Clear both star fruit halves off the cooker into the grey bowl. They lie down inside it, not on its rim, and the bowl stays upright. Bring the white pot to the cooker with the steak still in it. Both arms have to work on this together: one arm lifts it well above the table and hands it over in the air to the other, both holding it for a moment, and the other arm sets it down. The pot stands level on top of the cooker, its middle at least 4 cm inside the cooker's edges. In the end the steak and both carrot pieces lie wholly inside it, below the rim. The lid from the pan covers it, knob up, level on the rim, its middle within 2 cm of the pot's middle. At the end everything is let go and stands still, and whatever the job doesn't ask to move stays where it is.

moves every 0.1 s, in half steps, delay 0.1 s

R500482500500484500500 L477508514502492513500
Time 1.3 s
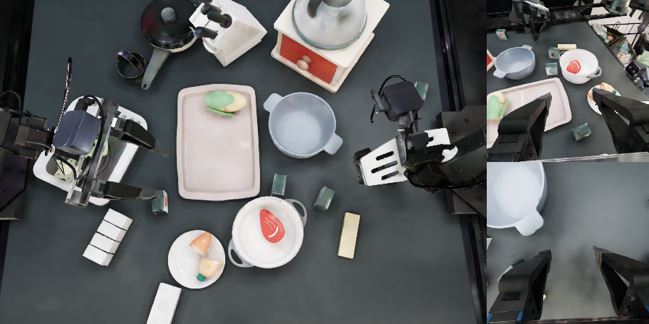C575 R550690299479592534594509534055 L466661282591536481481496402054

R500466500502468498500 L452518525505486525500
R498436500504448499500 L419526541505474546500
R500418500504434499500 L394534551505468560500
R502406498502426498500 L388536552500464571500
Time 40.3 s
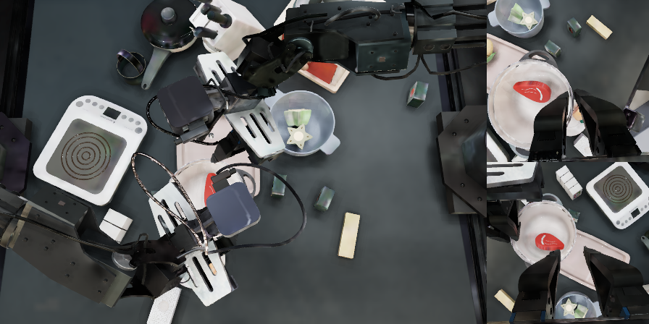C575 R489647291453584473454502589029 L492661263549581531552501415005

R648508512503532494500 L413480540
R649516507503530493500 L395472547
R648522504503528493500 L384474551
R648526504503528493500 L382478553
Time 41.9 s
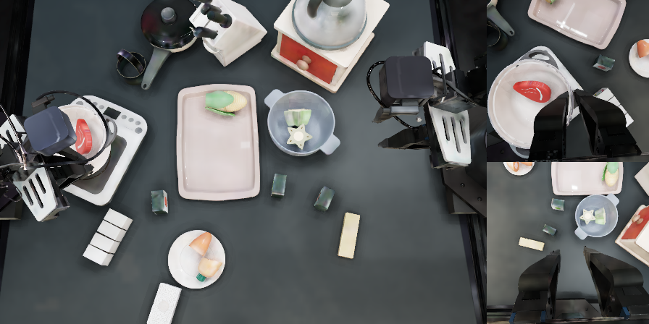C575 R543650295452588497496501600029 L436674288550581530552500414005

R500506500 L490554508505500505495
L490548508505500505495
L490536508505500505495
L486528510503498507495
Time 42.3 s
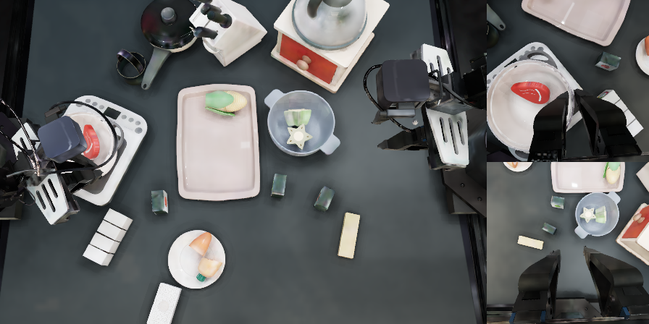C575 R543650295453588497495501600029 L437679288552580530551499414006

L484522511502498509495
L484522511502498509495
L484522511502496509524
L484522511502496509524
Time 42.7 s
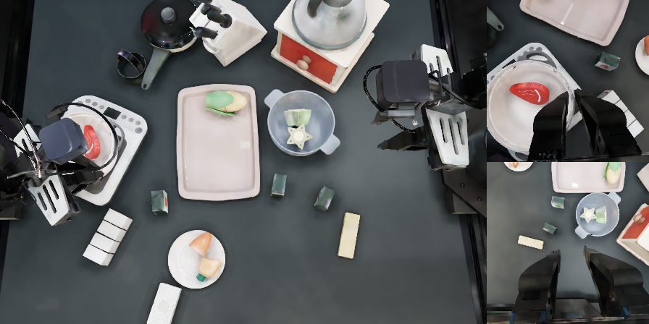C575 R543650295453588497495501600029 L437680288552580530551499414011

L484520511502498509518
L491510506
L495506503
L498504502
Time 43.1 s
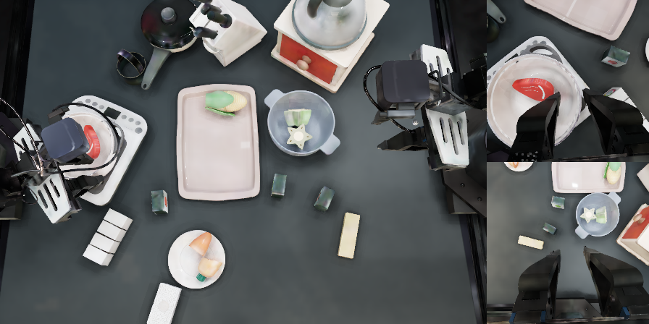C575 R543650295453588497495501600029 L435682289549582531552502415029

hold
L500494498498500498500
L503490494499500496500
L505488495
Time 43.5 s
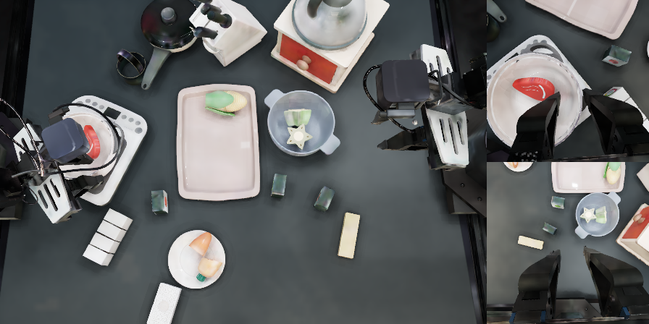C575 R543650295453588497495501600029 L435682289549582531552502415029

L505492495
L505494495
L505494495
L505494495
L503494494
L503494494
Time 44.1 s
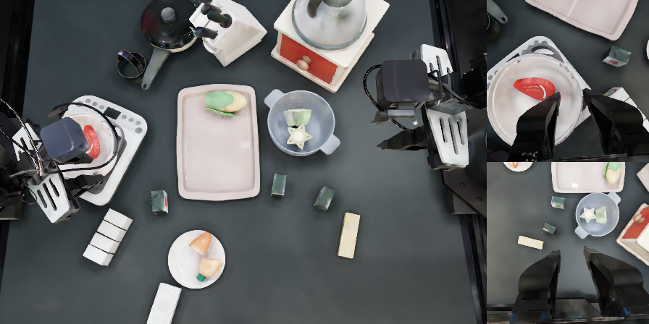C575 R543650295453588497495501600029 L435682289549581531552502415029

L505496497
L505496497
L505496497
L503496496
hold
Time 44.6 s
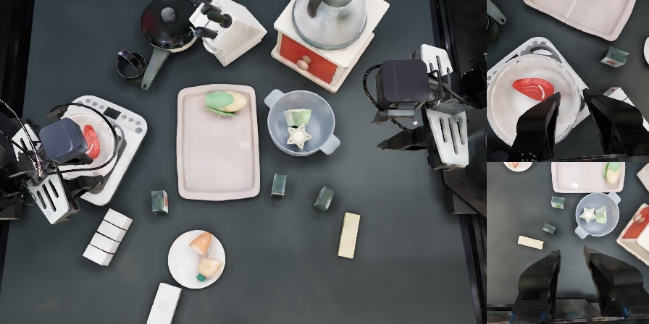C575 R543650295453588497495501600029 L435682289550581531552501415029

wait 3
L500470500
L500438502
L522410482493494505500
L542400463488486510500
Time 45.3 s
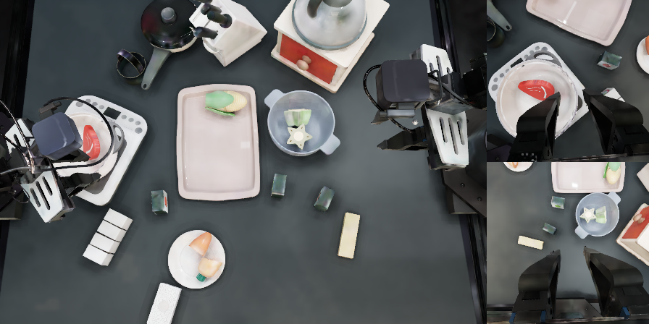C575 R543650295453588497495501600029 L437672288550581530552500415029

L573440439478474518509
L594482423470464527509
L607518413466460530511
L611528411464458530507
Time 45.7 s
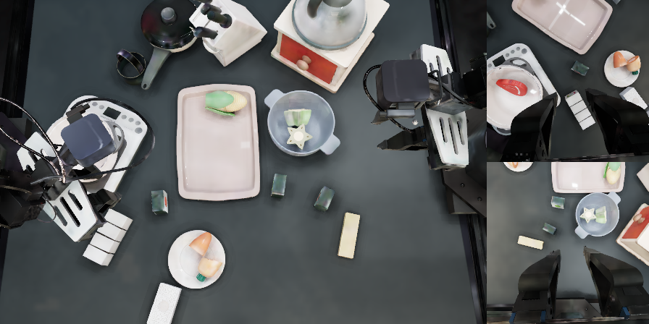C575 R543650295453588497495501600029 L452665275533591524568495427040

L609540411464462526508
L609544413467464524505
L604550416471466523507
L599552419473468521505
